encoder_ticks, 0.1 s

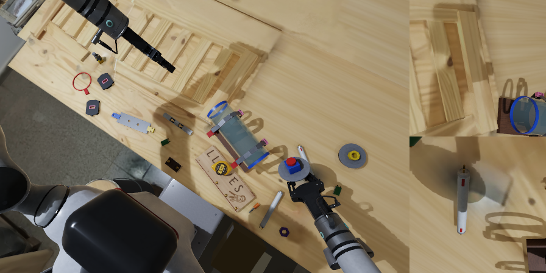R joints -6 61 -92 -104 -70 -53 295, 341 -259 138, 50 57 -66, -82 55 -15, 28. L joints -64 -43 131 62 45 84 -185, 397 200 264, 12 -52 -84, -20 -84 50, 41. Camera 228 -95 763, 11 19 -97, 54 -84 -10
1983,2741,1003,869,1256,1447,5399,28,1325,1558,3538,2752,2563,3001,-56,41

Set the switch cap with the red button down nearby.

1945,2773,972,871,1226,1484,5420,0,1325,1558,3538,2752,2563,3001,-56,40
